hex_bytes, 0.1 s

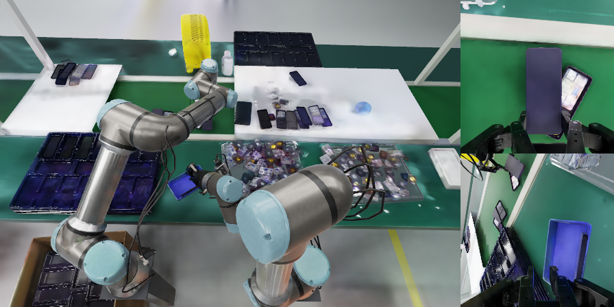R -138 907 511, -52 67 53, 47 74 -48, 26. L -95 1001 944, -8 100 3, -100 -8 -5, 52. Camera 1039, 2 82 57, 100 -3 0

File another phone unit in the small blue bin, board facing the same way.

800800800800800800B3A8017FC78E88C8358959A6
